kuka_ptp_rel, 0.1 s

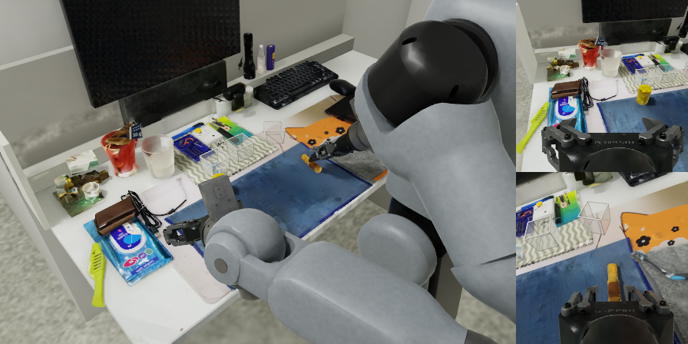R joints -37 44 -57 122 84 16 76, 368 -125 41, 66 -2 -75, -25 -95 -19, 40. L joints 128 -72 -74 -136 -29 31 32, 300 333 188, 78 -24 -57, -27 -96 3, 102. Camera -167 614 750, 55 -53 -65, -69 -73 0

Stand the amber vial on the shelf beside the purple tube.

R: PTP_REL {A1 2.02, A2 -0.71, A3 2.19, A4 0.01, A5 7.04, A6 -3.61, A7 -0.75}
R: GRIP(41.0)
